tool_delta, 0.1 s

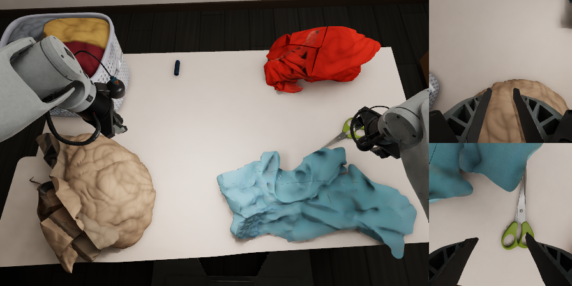R 381 760 321, 4 97 22, -52 -17 84, 66. L -272 628 322, 15 99 8, 48 0 -88, 32. Camera 845, -5 92 39, 100 6 0

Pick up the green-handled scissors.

R498510509506502500499 L500500500500500500499
